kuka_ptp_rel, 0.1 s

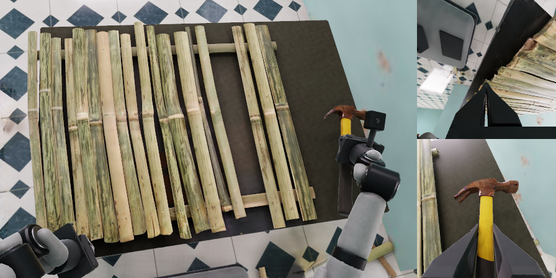R joints 7 7 34 -113 -13 64 -29, 480 -445 66, 65 -18 -74, -28 -96 -1, 26. L joints -82 48 -125 -94 -122 -5 12, 285 220 61, 11 -31 -94, 91 41 -2, 0. Camera 229 98 870, 33 -20 -92, -13 -98 16

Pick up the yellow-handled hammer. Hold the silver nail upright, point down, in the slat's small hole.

R: PTP_REL {A1 0.84, A2 1.78, A3 -0.08, A4 -2.69, A5 0.96, A6 3.85, A7 -3.94}
R: GRIP(0.0)
L: PTP_REL {A1 -0.28, A2 0.13, A3 0.96, A4 -1.20, A5 4.73, A6 -3.48, A7 -1.09}
L: GRIP(0.0)
